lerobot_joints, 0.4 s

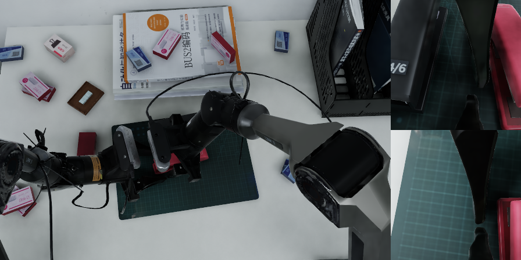R joints 39 118 -70 40 43 -97, 263 33 33, -13 47 -87, 97 26 -1, 53. L joints -12 117 -31 68 -56 -12, 258 63 18, 22 -82 -53, -96 -27 0, 57. Camera -3 -10 854, 38 -2 -93, -3 -100 0
{"right_j1.pos": 38.8, "right_j2.pos": 118.1, "right_j3.pos": -70.3, "right_j4.pos": 40.2, "right_j5.pos": 43.0, "right_j6.pos": -97.2, "right_grip.pos": 52, "left_j1.pos": -12.3, "left_j2.pos": 117.1, "left_j3.pos": -30.9, "left_j4.pos": 68.0, "left_j5.pos": -55.5, "left_j6.pos": -11.5, "left_grip.pos": 57}

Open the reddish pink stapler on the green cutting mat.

{"right_j1.pos": 38.9, "right_j2.pos": 117.3, "right_j3.pos": -70.2, "right_j4.pos": 40.3, "right_j5.pos": 42.9, "right_j6.pos": -97.6, "right_grip.pos": 43, "left_j1.pos": -12.8, "left_j2.pos": 117.5, "left_j3.pos": -30.8, "left_j4.pos": 66.9, "left_j5.pos": -54.9, "left_j6.pos": -11.4, "left_grip.pos": 46}
